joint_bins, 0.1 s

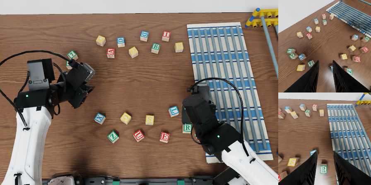R joints 33 61 35 -25 23 22, 274 -158 147, 70 -4 -71, 1 -100 6, 40. L joints 5 74 58 -43 33 42, 318 195 203, 48 -49 -72, -70 -71 1, 31. Camera 17 31 925, 35 0 -94, -1 -100 0

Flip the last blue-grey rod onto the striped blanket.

127 128 127 129 127 127 101 128 128 128 128 128 128 80
